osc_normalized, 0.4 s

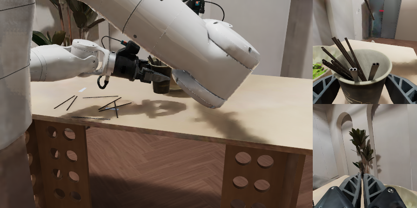R 538 -208 277, 77 63 8, 63 -76 -15, 3. L 512 -198 104, 44 -86 -25, -89 -46 0, 63. Camera -513 -510 450, 88 29 -38, 31 -95 0

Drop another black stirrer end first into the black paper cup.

[-0.067, 0.125, -0.217, 0.071, -0.072, 0.030, 0.98, 0.000, 0.000, 0.000, 0.000, 0.000, 0.000, -0.31]
